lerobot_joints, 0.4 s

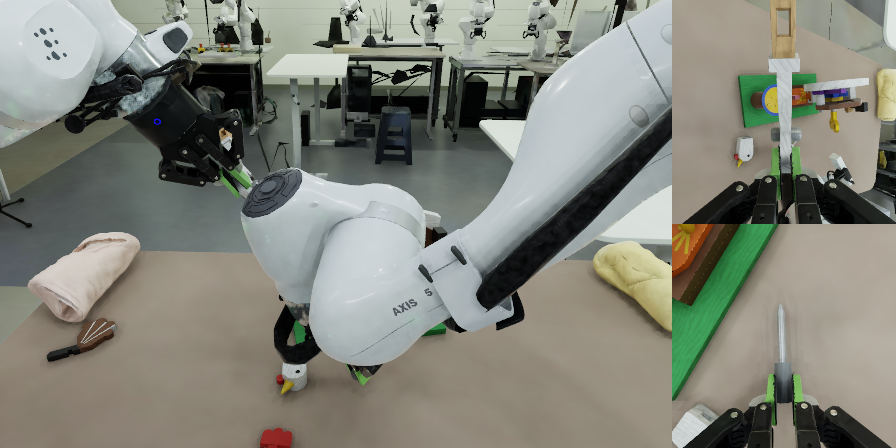R joints 12 16 43 -118 -39 119 126, 399 -13 48, 30 -29 -91, -72 -69 -1, 16. L joints -37 -27 14 -136 -19 141 -24, 481 161 302, 39 -48 -79, 11 -82 56, 11. Camera -112 2 541, 89 4 -45, 4 -100 0
{"right_j1.pos": 12.3, "right_j2.pos": 15.6, "right_j3.pos": 43.1, "right_j4.pos": -118.4, "right_j5.pos": -38.9, "right_j6.pos": 118.6, "right_j7.pos": 125.6, "right_grip.pos": 18, "left_j1.pos": -36.7, "left_j2.pos": -27.4, "left_j3.pos": 13.5, "left_j4.pos": -135.9, "left_j5.pos": -19.0, "left_j6.pos": 141.3, "left_j7.pos": -24.5, "left_grip.pos": 12}

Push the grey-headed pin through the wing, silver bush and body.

{"right_j1.pos": 11.9, "right_j2.pos": 13.5, "right_j3.pos": 43.6, "right_j4.pos": -117.9, "right_j5.pos": -36.6, "right_j6.pos": 117.1, "right_j7.pos": 123.6, "right_grip.pos": 0, "left_j1.pos": -36.7, "left_j2.pos": -27.4, "left_j3.pos": 13.5, "left_j4.pos": -135.9, "left_j5.pos": -19.0, "left_j6.pos": 141.3, "left_j7.pos": -24.5, "left_grip.pos": 0}
